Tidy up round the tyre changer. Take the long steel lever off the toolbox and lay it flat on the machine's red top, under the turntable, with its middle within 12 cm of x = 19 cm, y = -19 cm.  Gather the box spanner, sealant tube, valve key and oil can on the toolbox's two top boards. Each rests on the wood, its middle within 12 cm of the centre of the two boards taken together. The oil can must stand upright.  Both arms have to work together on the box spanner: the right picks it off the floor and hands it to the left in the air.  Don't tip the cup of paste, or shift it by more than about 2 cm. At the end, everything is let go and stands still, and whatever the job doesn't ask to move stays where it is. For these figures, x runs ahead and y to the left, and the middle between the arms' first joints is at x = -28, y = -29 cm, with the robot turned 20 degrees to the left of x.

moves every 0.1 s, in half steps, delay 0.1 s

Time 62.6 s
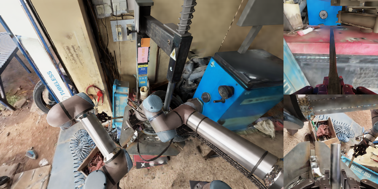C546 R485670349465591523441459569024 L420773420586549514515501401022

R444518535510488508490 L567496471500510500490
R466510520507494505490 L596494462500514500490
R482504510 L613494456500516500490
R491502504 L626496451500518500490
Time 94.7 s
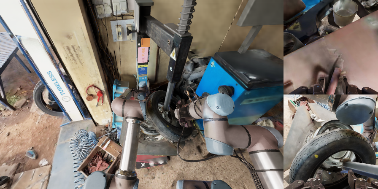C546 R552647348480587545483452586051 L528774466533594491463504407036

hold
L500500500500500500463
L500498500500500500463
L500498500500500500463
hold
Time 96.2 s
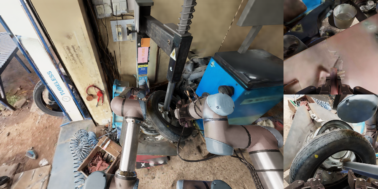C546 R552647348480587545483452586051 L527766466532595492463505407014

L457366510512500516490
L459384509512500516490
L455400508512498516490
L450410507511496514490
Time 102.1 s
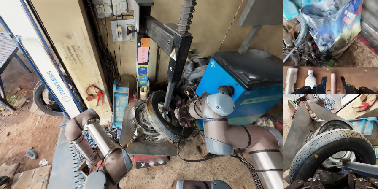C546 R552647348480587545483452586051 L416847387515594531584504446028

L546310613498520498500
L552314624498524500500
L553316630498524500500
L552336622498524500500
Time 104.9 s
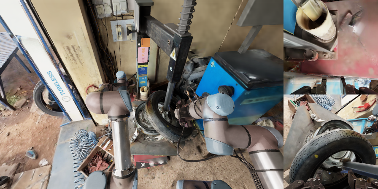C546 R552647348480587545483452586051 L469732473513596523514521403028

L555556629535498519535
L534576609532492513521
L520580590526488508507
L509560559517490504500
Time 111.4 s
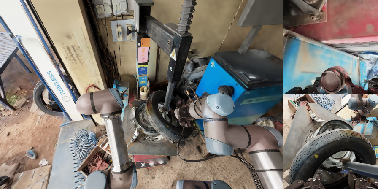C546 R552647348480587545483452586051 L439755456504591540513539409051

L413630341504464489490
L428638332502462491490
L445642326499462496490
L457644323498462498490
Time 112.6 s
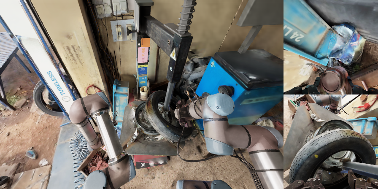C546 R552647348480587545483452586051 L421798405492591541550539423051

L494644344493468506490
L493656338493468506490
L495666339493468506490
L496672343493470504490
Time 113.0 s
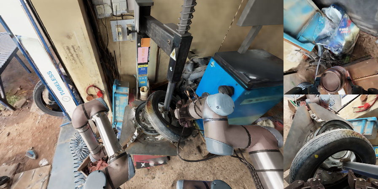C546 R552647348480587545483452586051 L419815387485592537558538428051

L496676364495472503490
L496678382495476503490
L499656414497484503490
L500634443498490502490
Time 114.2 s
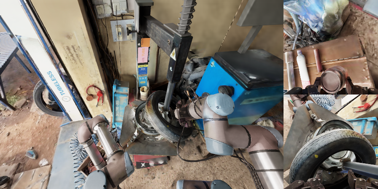C546 R552647348480587545483452586051 L419849365478593531568537437051

L502502498
L502502498
L502502498
L502502498
L502502498
L502502498
L502502498
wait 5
L498514502
L498528502
L498540500
L498546500
L498536500
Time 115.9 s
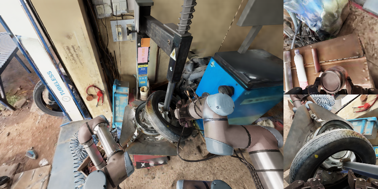C546 R552647348480587545483452586051 L419852365478593531568537437051

L500524500
L500514500502500500518
L500506500502500500518
L500502500502500500518
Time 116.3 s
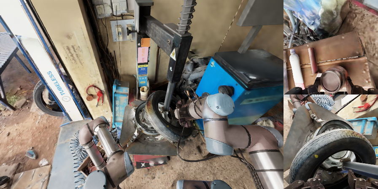C546 R552647348480587545483452586051 L418856365478593531568537437051

L500500502500502502518
L500500502500502502513
hold
hold
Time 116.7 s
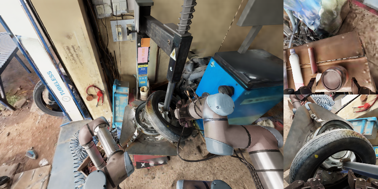C546 R552647348480587545483452586051 L418856365477592531568538437069

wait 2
L500482500
L498464500
L492428500
L486396501
L467366499
L451344499
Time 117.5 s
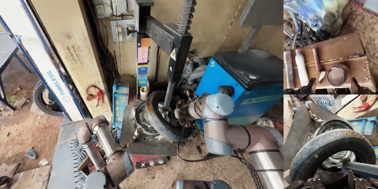C546 R552647348480587545483452586051 L418849365477592531567538436069

L436344496
L425350496
L431376495
L439402495
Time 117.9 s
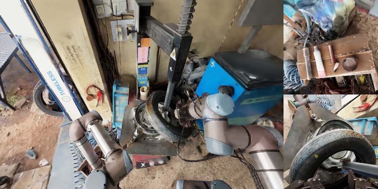C546 R552647348480587545483452586051 L411831365477592531567538436069

L458434495
L473460498
L485478499
L492488500
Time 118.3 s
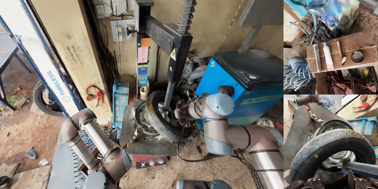C546 R552647348480587545483452586051 L405822364477592531567538436069

L496494499
L498496500
hold
hold
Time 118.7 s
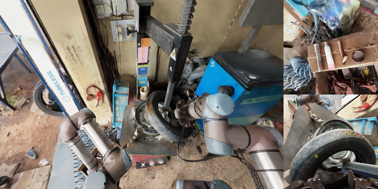C546 R552647348480587545483452586051 L404821364477592531567538436069

hold
hold
hold
hold
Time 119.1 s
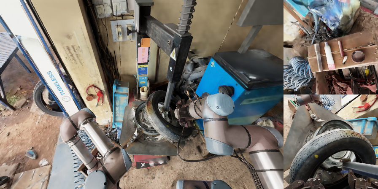C546 R552647348480587545483452586051 L404821364477592531567538436069

hold
hold
hold
hold
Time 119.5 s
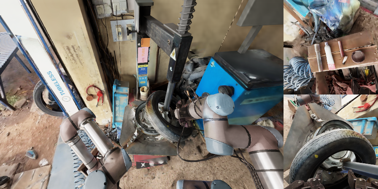C546 R552647348480587545483452586051 L404821364477592531567538437069

hold
hold
hold
hold
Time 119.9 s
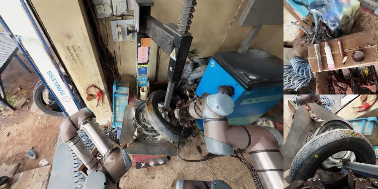C546 R552647348480587545483452586051 L404821364477592531567538437069

done
